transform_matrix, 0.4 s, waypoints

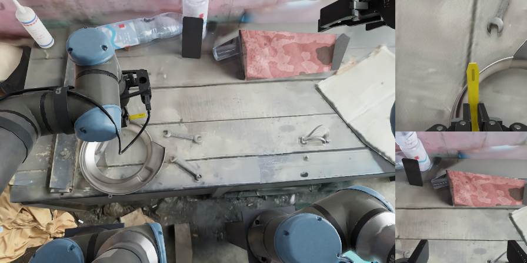R 370 -309 428, 47 2 -88, 0 -100 -2, 87. L 371 150 91, -1 0 -100, -99 -14 1, 12. Camera 67 0 765, 34 -8 -94, -9 -99 5
right matrix: 0.880 0.002 0.474 0.370 -0.006 -1.000 0.015 -0.309 0.474 -0.016 -0.880 0.428; gripper: 0.087
left matrix: 0.138 -0.990 -0.013 0.371 -0.990 -0.138 -0.001 0.150 -0.001 0.013 -1.000 0.091; gripper: 0.012

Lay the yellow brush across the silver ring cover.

right gripper: 0.088
left matrix: 0.142 -0.980 -0.142 0.293 -0.990 -0.141 -0.018 0.149 -0.003 0.143 -0.990 0.071; gripper: 0.000
